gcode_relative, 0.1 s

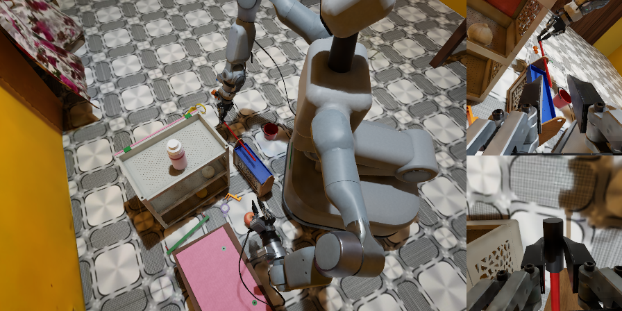R 431 -169 214, 18 18 -97, -70 -67 -26, 18. L 186 326 361, 44 -89 -16, -64 -43 63, 23. Camera 208 707 1366, 9 -49 -87, -98 -18 0

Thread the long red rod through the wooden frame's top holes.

T1 G91 G1 X-3.5 Y3.2 Z0.0 A0.0 B0.0 C0.0 S0.0
T2 G91 G1 X0.0 Y0.0 Z0.0 A0.0 B0.0 C0.0 S24.4
